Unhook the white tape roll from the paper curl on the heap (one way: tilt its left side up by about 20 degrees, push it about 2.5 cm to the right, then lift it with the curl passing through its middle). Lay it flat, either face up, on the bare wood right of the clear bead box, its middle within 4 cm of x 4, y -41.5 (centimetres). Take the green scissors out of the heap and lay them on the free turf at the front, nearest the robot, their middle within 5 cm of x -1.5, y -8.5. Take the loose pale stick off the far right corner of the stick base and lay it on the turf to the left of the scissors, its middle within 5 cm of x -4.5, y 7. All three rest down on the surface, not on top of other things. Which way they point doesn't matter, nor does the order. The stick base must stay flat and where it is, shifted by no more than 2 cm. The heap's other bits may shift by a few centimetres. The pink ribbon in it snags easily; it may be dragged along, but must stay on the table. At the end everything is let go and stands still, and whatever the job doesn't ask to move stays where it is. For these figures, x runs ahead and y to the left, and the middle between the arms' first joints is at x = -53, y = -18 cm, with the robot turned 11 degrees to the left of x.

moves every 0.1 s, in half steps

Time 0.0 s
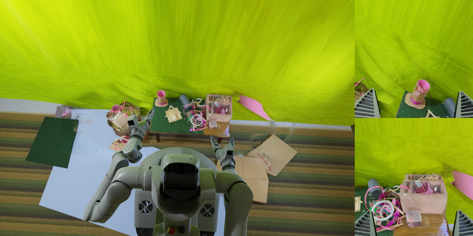C561 R575783372504539592600500495119e544735214 L452760406505539592595469508119e398753264

R488512511497498500495
R477526525494498501494
R455548551493496499479
R441564568490494500484
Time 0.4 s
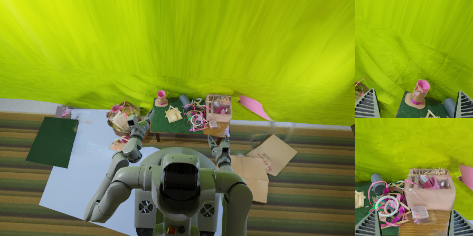C561 R567793380502544590600501498095e546745221 L452760406505539592595469508119e398753264

R433570579488492498476
R430570585488492498484
R431572588488492498474
R432572589487492500484
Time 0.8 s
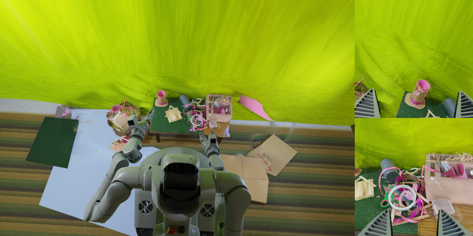C561 R554807393497552585600501503065e548760236 L452760406505539592595469508119e398753264

R432570589487492500474
R432570589488492498485
R438564581490492500479
R448556573490494500489
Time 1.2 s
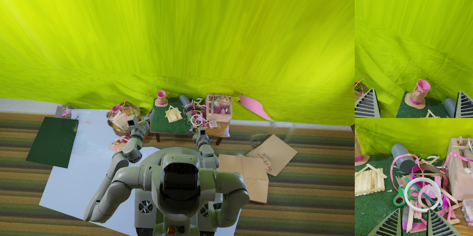C561 R541822408493559580600501508034e546771256 L452760406505539592595469508119e398753264

R463538555493496499488
R473524540
R488512521
R495502509
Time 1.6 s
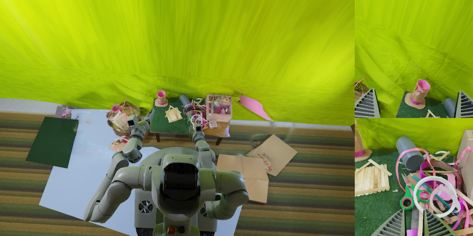C561 R536827414491562578600501510026e544773264 L452760406505539592595469508119e398753264

R501496506
R500496503
R500496503
R500496503
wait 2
R499504520
R496510536499500502500
R497514552
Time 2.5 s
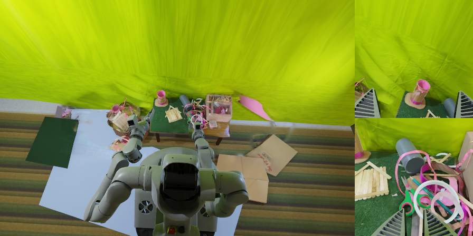C561 R535828418492562578600501510026e543774269 L452760406505539592595469508119e398753264

R497516560
R495520550
R494516539
R494518529
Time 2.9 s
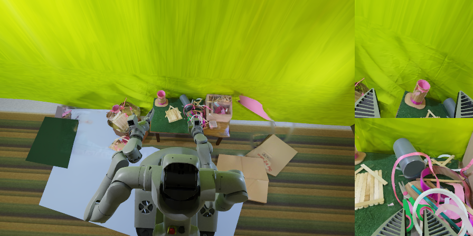C561 R535832427492562578600501510026e542775277 L452760406505539592595469508119e398753264

R495520525
R499512514499500502475
R501504506499500502475
R502502501499500502492
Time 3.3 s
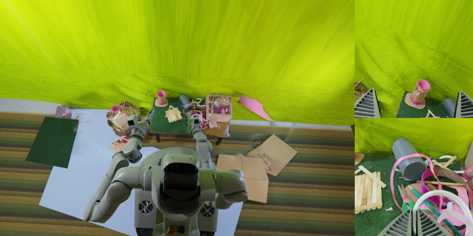C561 R534833430492561578600501510005e542775280 L452760406505539592595469508119e398753264

R500506497499500502495
R501506496499500502495
R501504496499500502495
hold
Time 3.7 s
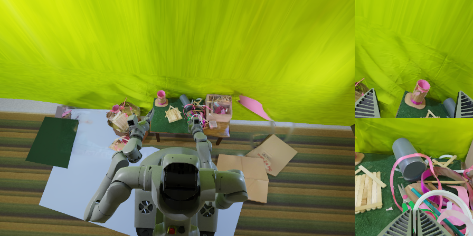C561 R534833430491562578599502510005e542775280 L452760406505539592595469508119e398753264

hold
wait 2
R501498498506500508495
R501494498511500514495
R503494497514500517495
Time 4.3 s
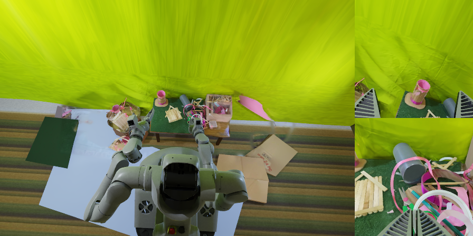C561 R535832430487557581599508510005e543775277 L452760406505539592595469508119e398753264

R501494496516500518495
R502494494517500517495
R501496493517500517495
R504500493510500510495
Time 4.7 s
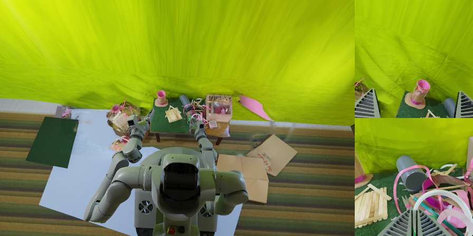C561 R535830430481545587598519512005e545775272 L452760406505539592595469508119e398753264

R506504489
R508502491
R509498492
R509498492
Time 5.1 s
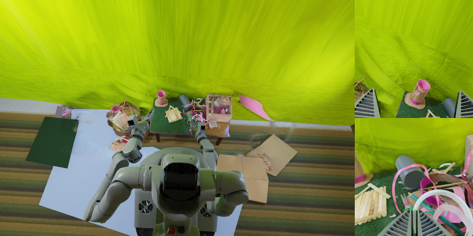C561 R536831428480545587597519512005e545775270 L452760406505539592595469508119e398753264

R509500492
R511500493
R511498493
R508498494
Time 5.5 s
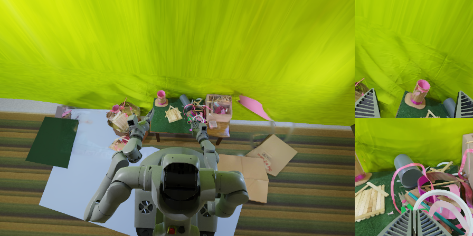C561 R538831426480545587597519512005e546775268 L452760406505539592595469508119e398753264

R508498494
R509498492
R509498495
R505498497
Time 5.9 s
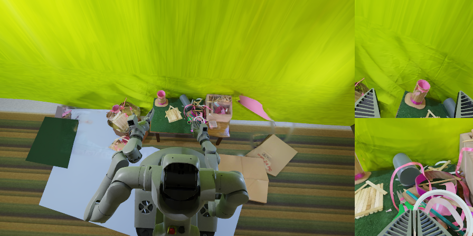C561 R540831425480545587597519512005e547775267 L452760406505539592595469508119e398753264

R503496500
R502496501
R502496501
R502496501
R502496501
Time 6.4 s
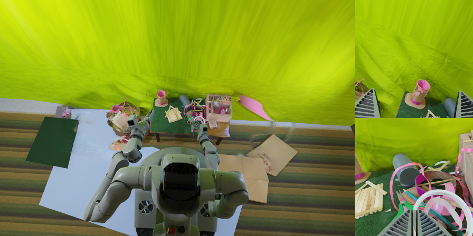C561 R540831425481545587597519512005e547775267 L452760406505539592595469508119e398753264

hold
hold
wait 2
R504480495
R510460490
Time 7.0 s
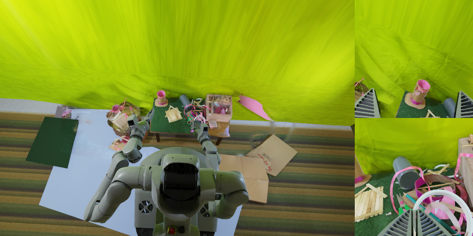C561 R541828425481544588597519512005e547774266 L452760406505539592595469508119e398753264

R518448484
R522444479
R548468467482494490495
R572494456468488482496
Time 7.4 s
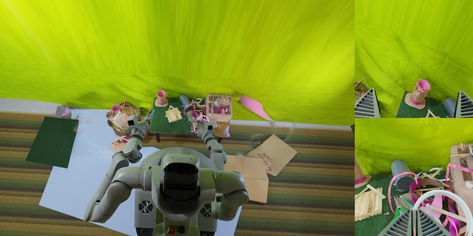C561 R548821419480552583598517513005e552775266 L452760406505539592595469508119e398753264

R602506454463486475496
R618510457462484474496
R630518464466486475496
R635522474471488476496
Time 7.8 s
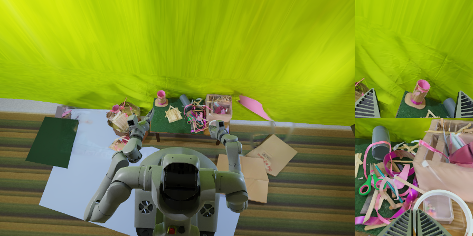C561 R571825410483574565598505520005e573776278 L452760406505539592595469508119e398753264

R618536483476492483496
R603542491479494485496
R563552508489496491496
R532560521
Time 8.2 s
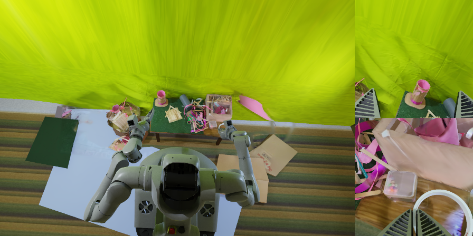C561 R587834408486582556597500524005e587773284 L452760406505539592595469508119e398753264

R509550518
R508536512
R505518507
R503506505
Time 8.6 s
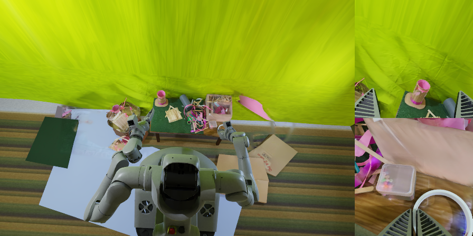C561 R587840410486582555597501524005e586773284 L452760406505539592595469508119e398753264

R502500504
R503500503
R503500503
R503500503
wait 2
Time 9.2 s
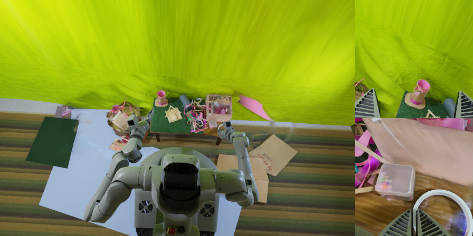C561 R588841410486582556597500524005e586773284 L452760406505539592595469508119e398753264

hold
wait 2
R500498500500502500516
R500498500500502500516
R500480500500500500514
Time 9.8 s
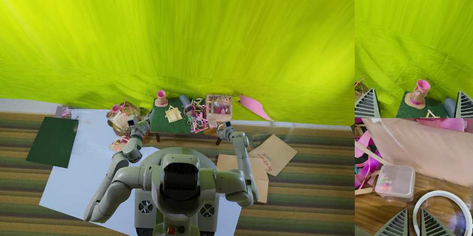C561 R587840410487582556597500523018e585773285 L452760406505539592595469508119e398753264

R503462500
R487452503502504501500
R471454504504508501500
R430470510509516502508
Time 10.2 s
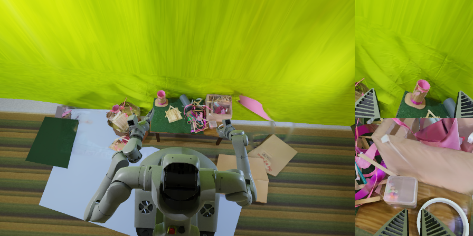C561 R585832411490581558598498519020e581774285 L452760406505539592595469508119e398753264

R400484511513524500508
R369494509515526504511
R364498505516530505508
R364498508516530505511
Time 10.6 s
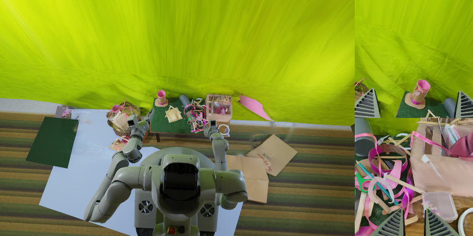C561 R562829415503573568600496500032e551776280 L452760406505539592595469508119e398753264

R366498506516530505508
R372504509516532505511
R374510508516534505508
R400524524509522505506e446474503
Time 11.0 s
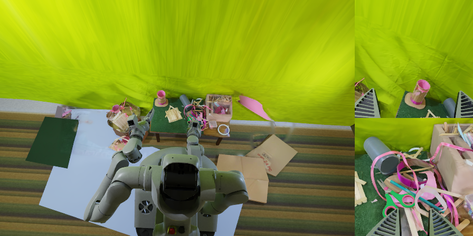C561 R537829418516565574598499479042e526768273 L452760406505539592595469508119e398753264

R427536539502510504500e492500538
R468526546
R476514542
R488506524
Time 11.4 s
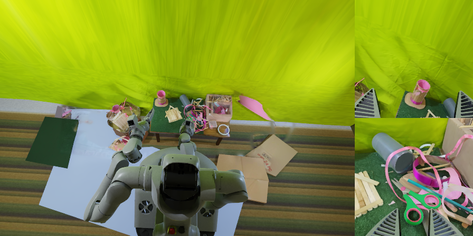C561 R530834425518565574597499477043e525768279 L452760406505539592595469508119e398753264

R498500509e514508509
Re516508500
hold
hold
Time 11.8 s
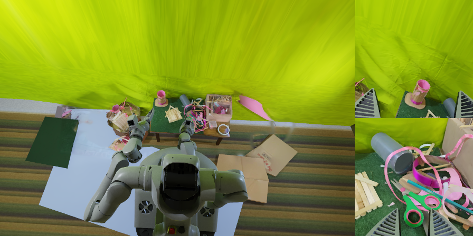C561 R530835426518565574597499477043e527769280 L452760406505539592595469508119e398753264

hold
hold
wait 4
R500504503
R502508507
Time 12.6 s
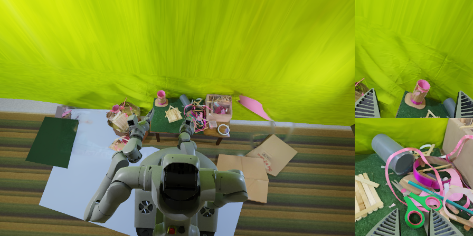C561 R530835426518565574597500477043e527769280 L452760406505539592595469508119e398753264

R502508507e528514507
R503508505500498500500e535518508
R508508509
R506508505
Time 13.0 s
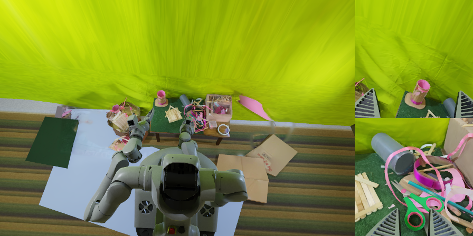C561 R530836427517565574597500477043e531771282 L452760406505539592595469508119e398753264

R502508504
R502510504e526512506
R502512504e531514507
R509510505501498498500
